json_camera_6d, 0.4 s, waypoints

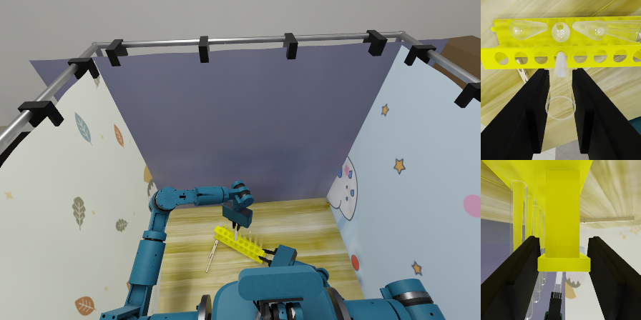R 116 482 1157, -79 -4 61, -49 64 -59, 34. L -19 335 1135, -3 76 65, 87 35 -36, 16. Camera 1258, -2 -68 -73
{"right": {"position": [0.116, 0.482, 1.157], "rotation": [0.368, 0.768, 0.524, -0.492, 0.639, -0.591], "gripper": 0.034}, "left": {"position": [-0.019, 0.335, 1.135], "rotation": [0.499, -0.554, 0.666, 0.866, 0.348, -0.360], "gripper": 0.016}}

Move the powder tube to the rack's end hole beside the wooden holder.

{"right": {"position": [0.116, 0.482, 1.157], "rotation": [0.365, 0.770, 0.524, -0.494, 0.637, -0.592], "gripper": 0.028}, "left": {"position": [-0.019, 0.324, 1.126], "rotation": [0.502, -0.551, 0.667, 0.864, 0.351, -0.360], "gripper": 0.009}}
